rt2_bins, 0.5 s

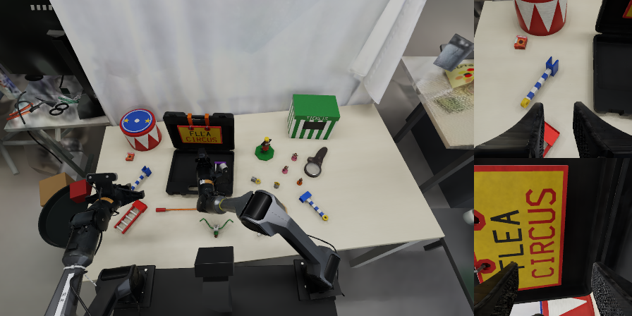R 436 77 119, 98 12 -14, -14 0 -99, 59. L 259 315 224, 74 4 -67, 5 -100 0, 25. Camera -112 -33 950, 54 -3 -84, -5 -100 0

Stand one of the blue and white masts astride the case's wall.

0 121 128 129 128 128 128 100 128 128 128 128 128 128 190
